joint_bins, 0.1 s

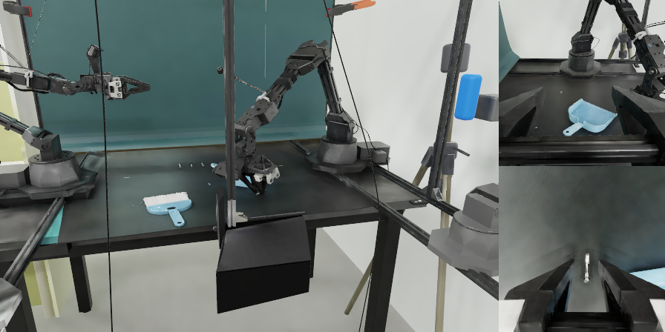R joints 28 29 8 -1 70 -8, -163 -126 14, 17 -25 -95, 82 58 -1, 22. L joints 1 -55 68 -1 -12 -1, 0 179 308, 1 -100 0, -100 -1 3, 65. Camera -1128 133 425, 92 -22 -32, -23 -97 0

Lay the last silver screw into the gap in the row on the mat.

128 128 128 128 127 128 82 128 128 128 128 128 128 255
